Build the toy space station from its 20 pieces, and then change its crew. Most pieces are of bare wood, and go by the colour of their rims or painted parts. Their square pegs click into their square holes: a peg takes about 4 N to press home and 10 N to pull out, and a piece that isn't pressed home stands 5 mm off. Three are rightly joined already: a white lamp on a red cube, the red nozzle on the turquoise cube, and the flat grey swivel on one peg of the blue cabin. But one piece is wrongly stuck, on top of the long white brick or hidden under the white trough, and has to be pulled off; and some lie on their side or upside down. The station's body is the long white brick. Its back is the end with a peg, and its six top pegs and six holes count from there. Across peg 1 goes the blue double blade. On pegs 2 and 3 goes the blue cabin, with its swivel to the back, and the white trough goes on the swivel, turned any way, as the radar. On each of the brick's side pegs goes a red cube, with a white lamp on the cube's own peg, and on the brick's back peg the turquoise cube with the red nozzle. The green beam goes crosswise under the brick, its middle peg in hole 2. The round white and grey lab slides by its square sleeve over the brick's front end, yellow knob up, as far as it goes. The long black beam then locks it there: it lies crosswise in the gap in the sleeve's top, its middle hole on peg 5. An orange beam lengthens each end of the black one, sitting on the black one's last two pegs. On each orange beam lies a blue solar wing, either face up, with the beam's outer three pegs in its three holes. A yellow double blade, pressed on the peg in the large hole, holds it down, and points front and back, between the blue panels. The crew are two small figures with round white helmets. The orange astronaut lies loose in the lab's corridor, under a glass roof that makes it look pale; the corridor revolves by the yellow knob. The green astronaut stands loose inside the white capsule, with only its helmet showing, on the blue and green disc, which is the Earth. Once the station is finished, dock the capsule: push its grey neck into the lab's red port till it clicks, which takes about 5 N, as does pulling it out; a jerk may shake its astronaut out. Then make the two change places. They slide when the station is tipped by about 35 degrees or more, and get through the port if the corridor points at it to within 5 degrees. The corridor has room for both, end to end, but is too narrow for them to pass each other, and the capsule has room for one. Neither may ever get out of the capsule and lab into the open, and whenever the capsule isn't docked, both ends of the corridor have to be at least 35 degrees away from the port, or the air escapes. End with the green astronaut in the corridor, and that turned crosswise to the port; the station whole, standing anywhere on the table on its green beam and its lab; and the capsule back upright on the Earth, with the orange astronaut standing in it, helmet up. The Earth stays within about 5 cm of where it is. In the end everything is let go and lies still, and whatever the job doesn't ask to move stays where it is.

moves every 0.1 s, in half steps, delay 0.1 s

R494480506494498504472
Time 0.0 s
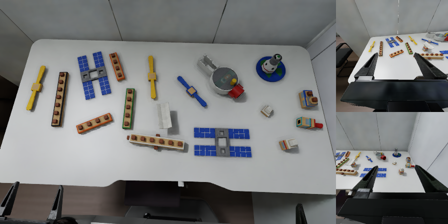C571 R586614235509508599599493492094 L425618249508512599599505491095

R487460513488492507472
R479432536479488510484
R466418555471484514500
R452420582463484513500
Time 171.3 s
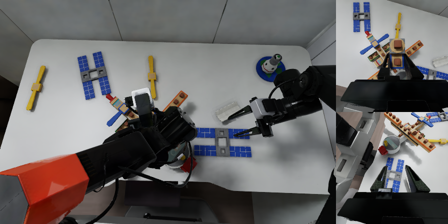C571 R547634284421559483481503598044 L481633299473570567591495542031

L429564517492426507490
L451570514493440509490
L467570508491450509490
L486562505492474507490
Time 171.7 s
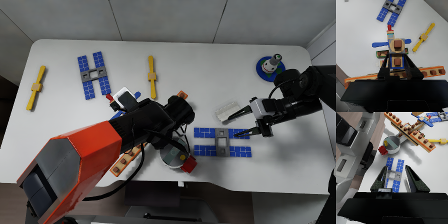C571 R547634284421559483481503598044 L472642301450571549568497573031

L496554504496494506490
L500532500
L500510498
hold
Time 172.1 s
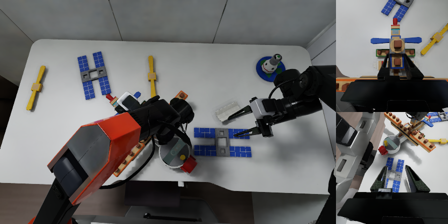C571 R547634284421559483481503598044 L471650301446571545565502576031

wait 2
L502508500
L502516498500500498490
L500516496
L498510498
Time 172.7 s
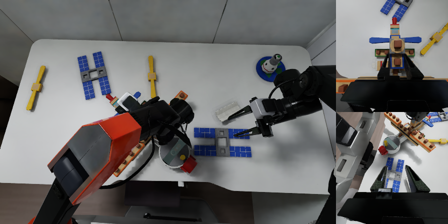C571 R547634284421559483481503598044 L471652301446571546565500576031

L498508500
L498508498
L498508496
L500508496
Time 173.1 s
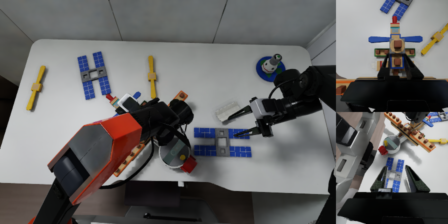C571 R547634284421559483481503598044 L471652301446571546566500576031

L506506496
L502508500
L500508502
L498508502
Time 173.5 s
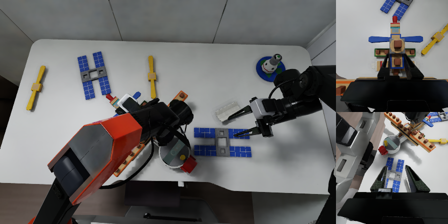C571 R547634284421559483481503598044 L471653301446570547566500575031

L500508500
L500506500
L502504502
hold
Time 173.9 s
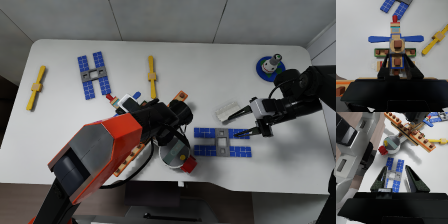C571 R547634284421559483481503598044 L471653301446571546566500575031

hold
hold
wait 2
L500512498
L500522498498500500490
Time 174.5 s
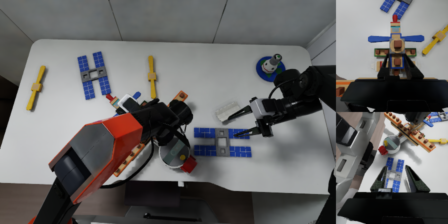C571 R547634284421559483481503598044 L471654301447571546566500576031

L502524498
L506524496496500500490
L508526493
L504526494494500498490
